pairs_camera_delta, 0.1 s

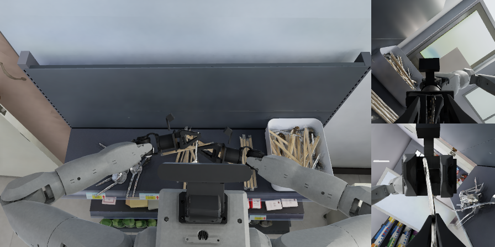R 56 100 1189, -98 -18 1, 3 -12 99, 5. L 46 47 1175, 98 -19 -6, -3 14 -99, 31. Camera 1330, -2 -46 -89

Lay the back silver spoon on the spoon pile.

R: position x=+0 y=+0 z=+0 grip=-5 | L: position x=+3 y=+2 z=+0 rotation rx=-0.4 ry=+0.1 rz=+0.0 grip=-31
